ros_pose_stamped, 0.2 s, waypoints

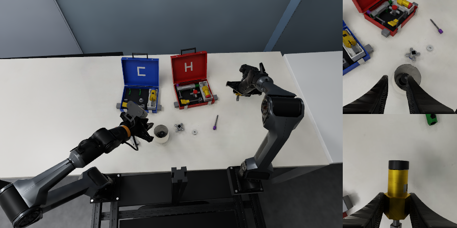R 403 -342 70, 32 -2 -95, -32 -94 -9, 33. L 205 98 174, 47 -56 -68, -72 -69 7, 24. Camera -153 26 922, 47 -3 -88, -5 -100 0
right_pose: {position: {x: 0.4026, y: -0.3416, z: 0.0704}, orientation: {x: -0.972, y: 0.169, z: -0.160, w: 0.018}}
right_gripper: {position: 0.0326}
left_pose: {position: {x: 0.2052, y: 0.0981, z: 0.1743}, orientation: {x: 0.849, y: -0.346, z: 0.355, w: 0.185}}
left_gripper: {position: 0.0237}

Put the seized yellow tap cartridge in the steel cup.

right_pose: {position: {x: 0.3670, y: -0.2805, z: 0.1054}, orientation: {x: -0.927, y: 0.327, z: -0.166, w: 0.077}}
right_gripper: {position: 0.0183}
left_pose: {position: {x: 0.2284, y: 0.0213, z: 0.1806}, orientation: {x: 0.774, y: -0.369, z: 0.447, w: 0.256}}
left_gripper: {position: 0.0235}
